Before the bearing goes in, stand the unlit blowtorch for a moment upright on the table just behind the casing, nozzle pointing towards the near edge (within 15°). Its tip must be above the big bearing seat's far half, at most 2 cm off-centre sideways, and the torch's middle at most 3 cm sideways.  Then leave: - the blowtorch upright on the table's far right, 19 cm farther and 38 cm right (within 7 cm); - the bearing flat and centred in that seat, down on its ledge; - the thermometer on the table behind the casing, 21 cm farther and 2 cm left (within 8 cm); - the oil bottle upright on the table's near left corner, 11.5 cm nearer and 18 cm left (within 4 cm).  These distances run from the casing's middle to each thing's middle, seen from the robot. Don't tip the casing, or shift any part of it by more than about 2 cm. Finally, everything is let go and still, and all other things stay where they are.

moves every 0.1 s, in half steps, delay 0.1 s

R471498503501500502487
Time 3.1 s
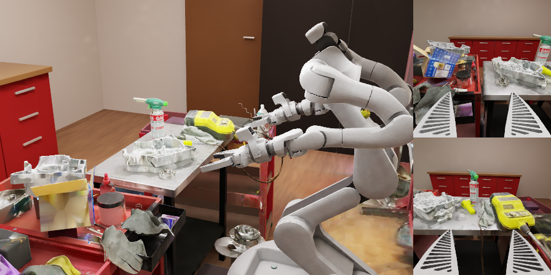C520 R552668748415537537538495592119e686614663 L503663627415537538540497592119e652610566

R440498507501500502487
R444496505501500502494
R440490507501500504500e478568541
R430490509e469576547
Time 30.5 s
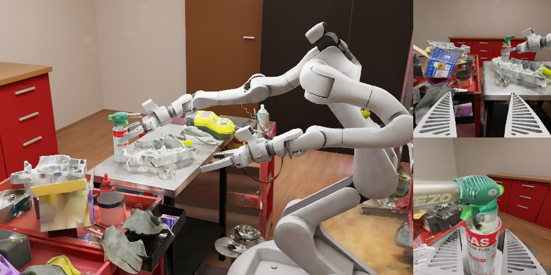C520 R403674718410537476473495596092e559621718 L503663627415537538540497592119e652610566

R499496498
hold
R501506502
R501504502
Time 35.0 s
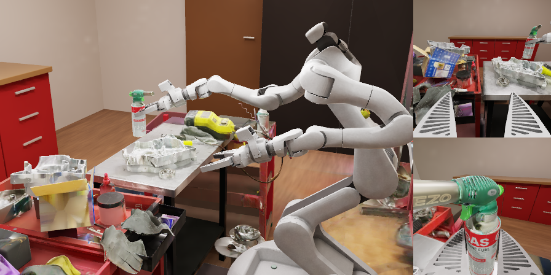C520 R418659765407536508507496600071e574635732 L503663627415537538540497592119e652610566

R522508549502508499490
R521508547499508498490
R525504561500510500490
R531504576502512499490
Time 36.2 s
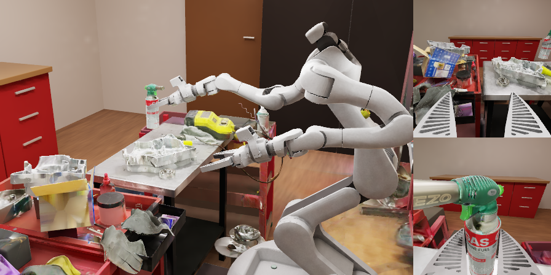C520 R431660799410536526526496596071e579637739 L503663627415537538540497592119e652610566

R520504550502508499490
R523506551500508500490
R527508562500510500490
R532510573502512499490
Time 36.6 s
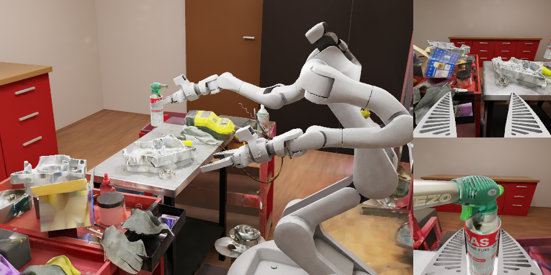C520 R436660810412536531532496595071e580636741 L503663627415537538540497592119e652610566

R519508548502508499490
R513522532
R510534524
R511536522502504499490
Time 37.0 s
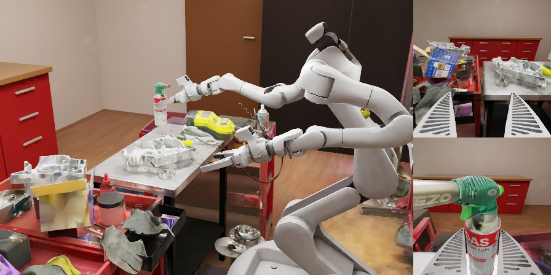C520 R438664817413536534535497594071e580636742 L503663627415537538540497592119e652610566

R509534518e498506490
R507526512
R505522507
R503518507
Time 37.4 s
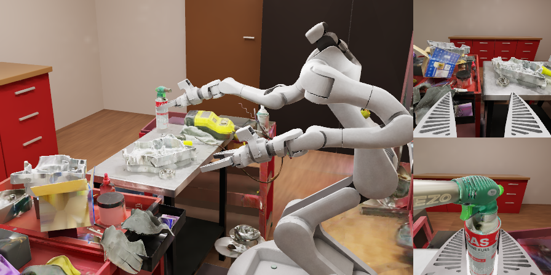C520 R440669819414537535537496593071e580636741 L503663627415537538540497592119e652610566

R504516509
R503512507
R501508504
R501510504
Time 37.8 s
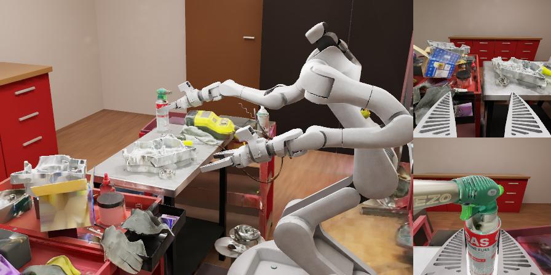C520 R440672820414537535537496593071e580636741 L503663627415537538540497592119e652610566

R501512502
R500510500
R499504498
hold
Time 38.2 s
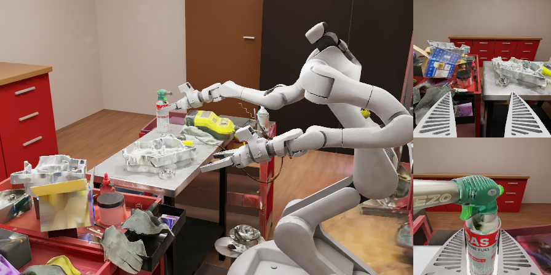C520 R440673821414537536537496593071e580636741 L503663627415537538540497592119e652610566

hold
hold
R499502498502500499523
R499502498502500499523
R499502498500500500522
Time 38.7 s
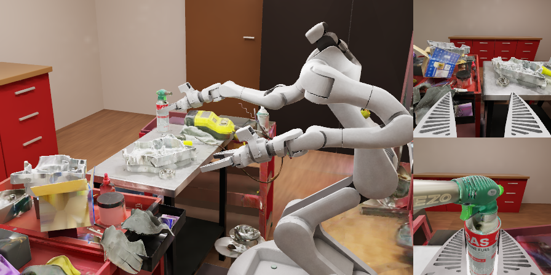C520 R440673821414536536537496593080e580636741 L503663627415537538540497592119e652610566

R502506499
R502506499
R502506499
R502504499
R526490490
R550476480
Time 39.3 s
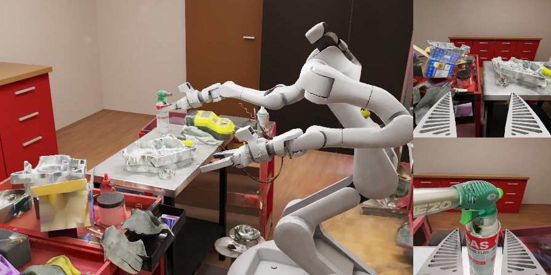C520 R441671819414536535537496593092e582638741 L503663627415537538540497592119e652610566

R544486491
R544490487
R555476480
R562472477
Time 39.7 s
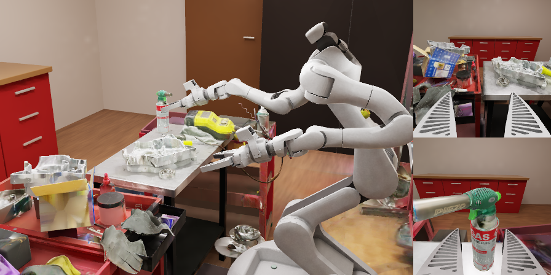C520 R450666815414536536537496593092e591644740 L503663627415537538540497592119e652610566

R555486461500494496500
R549496446500490496500
R543498446499490496500
R534506441498488494500
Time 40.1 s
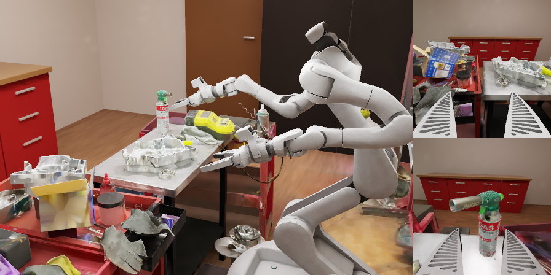C520 R459663805413537531532495595092e600649739 L503663627415537538540497592119e652610566

R525510434498486494500
R523512433498486494500
R522514431497484493500
R524518430497484493500
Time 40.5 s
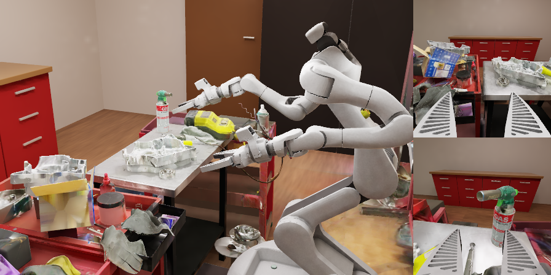C520 R463665792411541522522496597092e606651739 L503663627415537538540497592119e652610566

R524518432500484494500
R530526430499482492500
R533532433499480492500
R536534438499480492500
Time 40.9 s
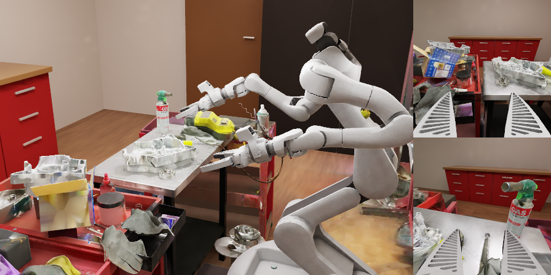C520 R468668779411545511510496599092e612652740 L503663627415537538540497592119e652610566

R540538445499480492500
R542538449499480492500
R540536456501482493500
R526522474500488496500
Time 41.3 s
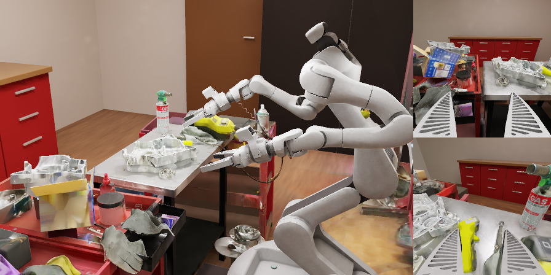C520 R476676769413550499497496600092e620652743 L503663627415537538540497592119e652610566

R522520480501490497500
R523520482501490497500
R524524484500490496500
R519518488499492498500
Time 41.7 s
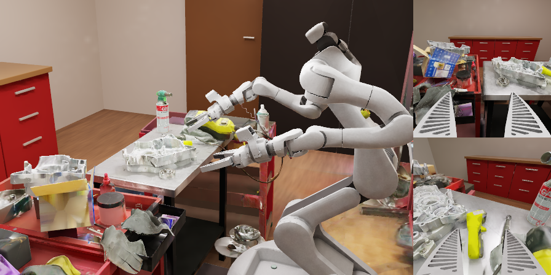C520 R480679766414551495491495599092e624651744 L503663627415537538540497592119e652610566

R513514490499494498500
R512512493
R510508494499496498500
R509506494
